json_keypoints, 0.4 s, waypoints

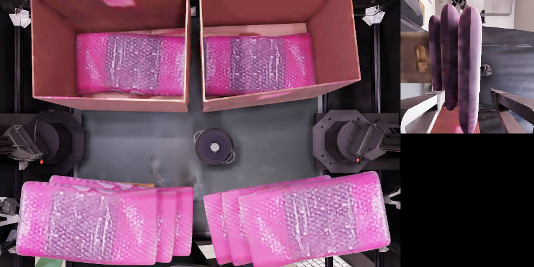R -160 -501 210, -19 98 1, -1 -1 100, 54. L -192 461 189, -15 -99 1, -1 1 100, 54. Camera 8 -2 921, 2 0 -100, -1 -100 0
{"right": {"points": [-137.7, -618.5, 208.9, -160.0, -500.2, 173.3, -160.7, -501.1, 246.9]}, "left": {"points": [-174.0, 579.7, 188.3, -192.3, 461.4, 226.1, -191.2, 460.6, 152.5]}}

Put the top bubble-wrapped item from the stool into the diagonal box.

{"left": {"points": [-174.2, 565.8, 188.1, -192.8, 447.3, 205.7, -192.6, 447.1, 172.0]}}
